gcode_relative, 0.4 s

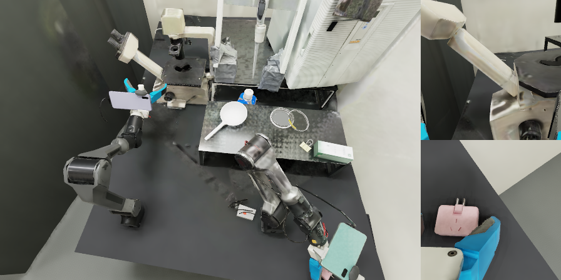R -165 -465 17, -40 -47 -79, -76 65 1, 99. L 539 272 203, 100 2 -3, 1 -100 -10, 157. Camera -157 -34 921, 49 1 -87, 4 -100 1

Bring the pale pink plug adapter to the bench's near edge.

T1 G91 G1 X4.7 Y5.3 Z10.7 A0.0 B0.0 C0.0 S100.1
